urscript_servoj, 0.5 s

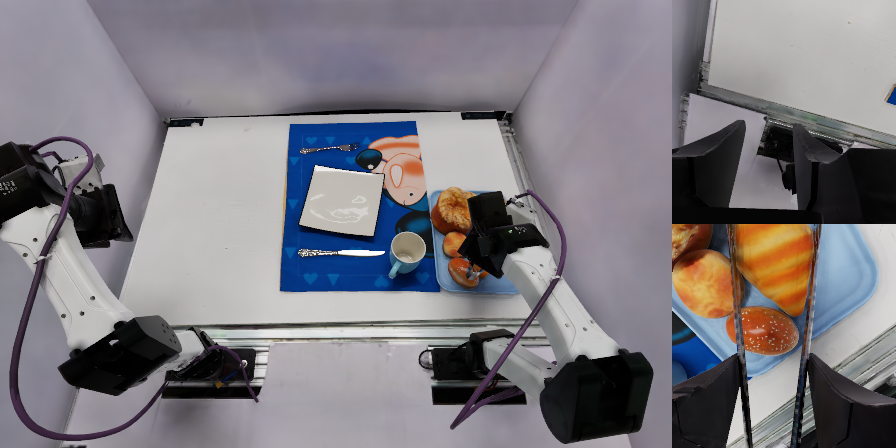R joints 8 63 46 -53 23 43, 215 -322 118, 36 -35 -87, -64 -77 4, 52. L joints 37 77 97 -87 9 20, 198 435 287, 40 11 -91, 27 -96 1, 39. Camera -110 -1 898, 48 2 -88, 0 -100 -2
servoj([0.1329, 1.0912, 0.8012, -0.9293, 0.4050, 0.7556]) # right
rq_move(99) # right
servoj([0.6490, 1.3404, 1.6904, -1.5227, 0.1599, 0.3521]) # left
rq_move(138) # left

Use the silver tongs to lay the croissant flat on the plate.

servoj([0.1558, 1.0742, 0.9514, -1.1029, 0.4213, 0.7762]) # right
rq_move(132) # right
rq_move(136) # left
